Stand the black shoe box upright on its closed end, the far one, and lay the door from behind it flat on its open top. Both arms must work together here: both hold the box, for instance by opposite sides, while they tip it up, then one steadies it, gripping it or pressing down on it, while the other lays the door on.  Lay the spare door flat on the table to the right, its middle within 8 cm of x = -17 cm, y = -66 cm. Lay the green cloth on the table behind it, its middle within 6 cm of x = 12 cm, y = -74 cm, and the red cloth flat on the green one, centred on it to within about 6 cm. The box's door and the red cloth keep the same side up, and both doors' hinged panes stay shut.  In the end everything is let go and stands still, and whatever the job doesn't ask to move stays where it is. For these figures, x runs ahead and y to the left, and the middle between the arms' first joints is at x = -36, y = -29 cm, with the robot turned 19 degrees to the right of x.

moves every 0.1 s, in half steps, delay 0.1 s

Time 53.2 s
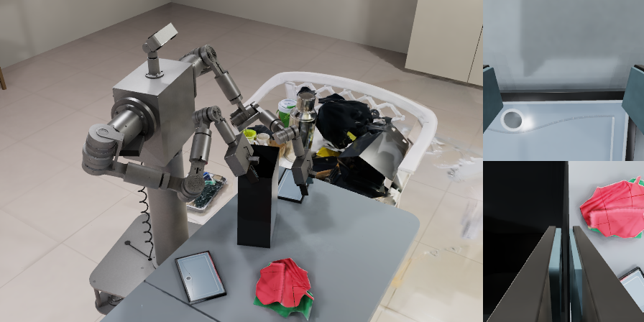C534 R514773616548587488482496402004e463751580 L576843694525596491467500406080e514773748

L510532499
L506524500
L502512499
hold
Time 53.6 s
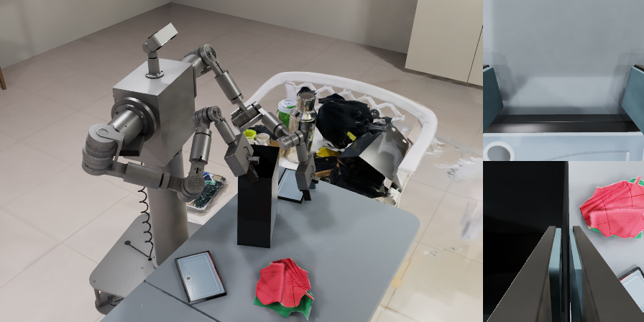C534 R514773616548587488482496402004e463751580 L577850694523597492467500406080e515772745

L485500501500504500500
L470500504500508500500
L455502503500520500500
L442502499500530500500
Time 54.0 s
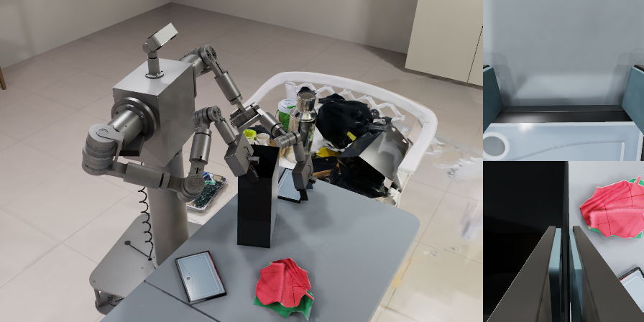C534 R514773616548587488482496402004e463751580 L571849694523597489460500408080e512775749

L437502503500530500500
L438502505500530500500
L440502511500532500500
L440502515501532502500
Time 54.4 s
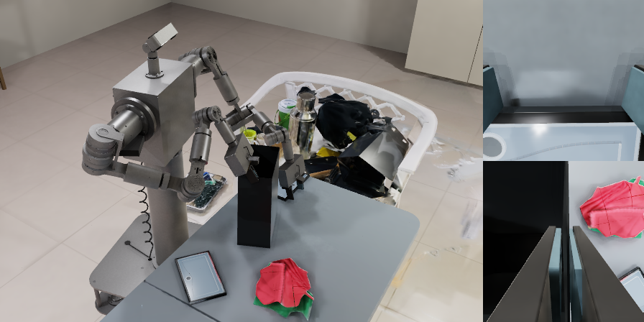C534 R514773616548587488482496402004e463751580 L558849695520597484439500421080e508780759

L441502519503530501500
L442502521500530500500
L443502525500532500500
L444502528502532499500
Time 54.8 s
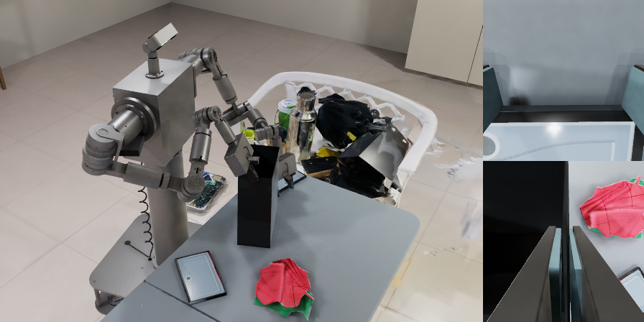C534 R514773616548587488482496402004e463751580 L545849699516597480422500438080e504782769

L448502531500530500500e473510548
L449502535500530500500e470510547
L459502529500522500500
L473502520500516500500
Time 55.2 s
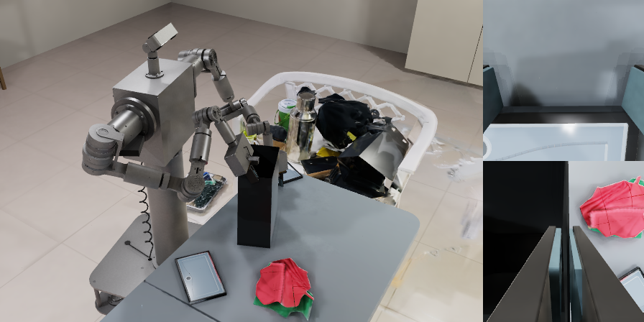C534 R514773616548587488482496402004e463751580 L535849706512597478410501456080e500783778

L487502511500508500500
L497500503
hold
hold
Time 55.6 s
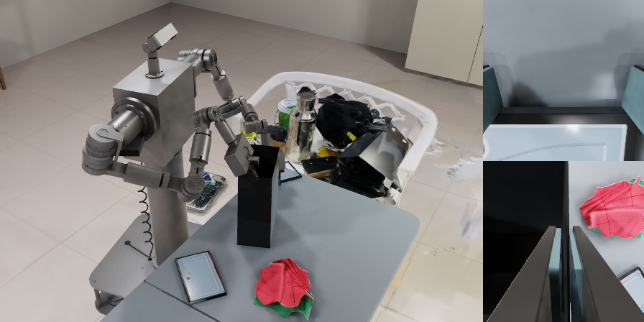C534 R514773616548587488482496402004e463751580 L533849707511597477409501459080e499783781

L500480500
L500460500
L487450507517498488495
L473446514532494478495
L461458510533496473490e461544420
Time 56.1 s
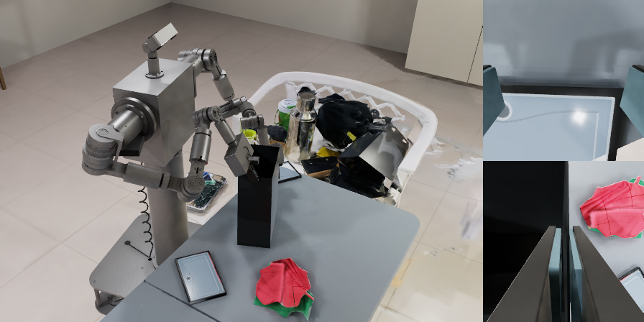C534 R514773616548587488482496402004e463751580 L530840710519598492410514458077e498785775

L457470509534500469492e439552418
L445486513531504468489
L447494517528508465491
L443504520525510463488e315556470
